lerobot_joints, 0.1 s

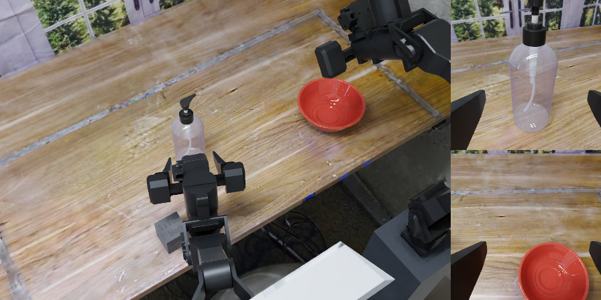R joints 0 69 73 -44 0 0, 347 -250 282, 77 0 -64, 0 -100 -1, 86. L joints -24 78 23 41 0 0, 357 94 142, 89 -38 -24, -40 -92 0, 86. Camera -187 364 1021, 49 -31 -81, -55 -84 -1
{"right_j1.pos": -0.1, "right_j2.pos": 68.7, "right_j3.pos": 73.2, "right_j4.pos": -44.5, "right_j5.pos": 0.0, "right_j6.pos": 0.4, "right_grip.pos": 100, "left_j1.pos": -23.9, "left_j2.pos": 78.5, "left_j3.pos": 23.1, "left_j4.pos": 41.3, "left_j5.pos": -0.3, "left_j6.pos": -0.3, "left_grip.pos": 100}

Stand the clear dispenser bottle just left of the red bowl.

{"right_j1.pos": -0.1, "right_j2.pos": 68.2, "right_j3.pos": 72.8, "right_j4.pos": -44.5, "right_j5.pos": 0.0, "right_j6.pos": 0.4, "right_grip.pos": 100, "left_j1.pos": -23.8, "left_j2.pos": 82.5, "left_j3.pos": 24.6, "left_j4.pos": 43.8, "left_j5.pos": -0.1, "left_j6.pos": -0.2, "left_grip.pos": 100}
